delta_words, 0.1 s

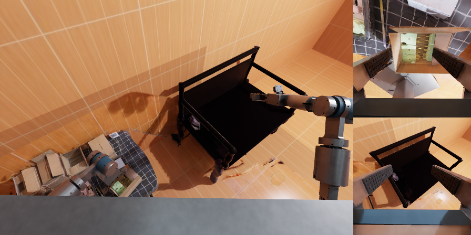R 407 581 580, 0 65 76, 100 1 -1, 93. L -316 965 272, 0 100 0, 60 0 80, 92. Base. Camera 1049, 0 79 61, 100 0 0

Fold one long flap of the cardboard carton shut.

R right 0 tipaway 0 L right 3 down 1 away 3 open 2 B500500500
